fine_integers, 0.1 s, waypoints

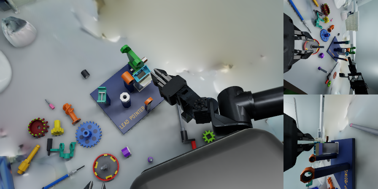R 395 -100 148, 86 30 -41, -34 94 0, 11. L 118 218 90, 72 -45 -52, -53 -85 0, 34. Camera 164 42 907, 23 -9 -97, -36 -93 0
39450,-9978,14837,-3441,19697,2159,1057,11845,21831,9034,24295,-7028,13636,3400

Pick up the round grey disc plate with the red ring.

39535,-9943,14805,-3428,19781,2159,972,12527,21108,8212,24196,-6987,13729,3352
